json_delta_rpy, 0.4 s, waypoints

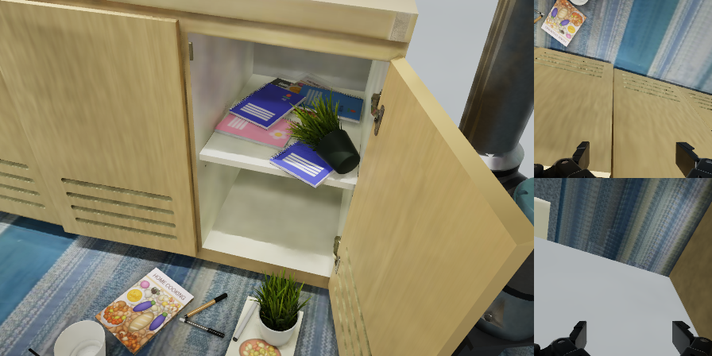R 364 -852 870, 47 -2 -88, 2 100 -1, 88. L 378 523 866, 46 2 -89, 4 100 4, 88. Camera -326 -4 1006, 77 -13 -63, -11 -99 6

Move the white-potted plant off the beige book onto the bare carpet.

{"left": {"position": {"x": -8.7, "y": -113.6, "z": -130.4}, "rotation": {"roll": 11.0, "pitch": 8.5, "yaw": -24.8}}}
